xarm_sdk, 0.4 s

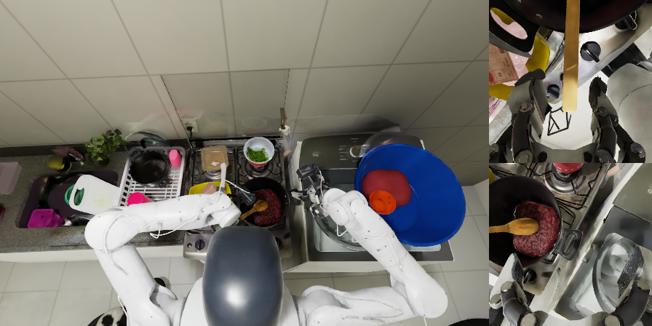R 429 -258 288, 59 31 -74, 47 -88 0, 119. L 317 30 209, 11 -10 -99, -74 -67 -2, 50. Camera 69 -21 1201, 46 0 -89, -1 -100 -1
right.set_servo_cartesian([429.1, -258.2, 287.9, 179.9, -42.1, 28.1])
right.set_gripper_position(838)
left.set_servo_cartesian([316.5, 29.6, 209.4, -179.1, -8.2, -48.1])
left.set_gripper_position(352)

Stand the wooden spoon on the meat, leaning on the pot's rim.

right.set_servo_cartesian([429.1, -258.0, 287.8, 179.9, -42.1, 28.1])
right.set_gripper_position(850)
left.set_servo_cartesian([337.1, 97.2, 280.1, -179.2, -18.7, -45.5])
left.set_gripper_position(850)
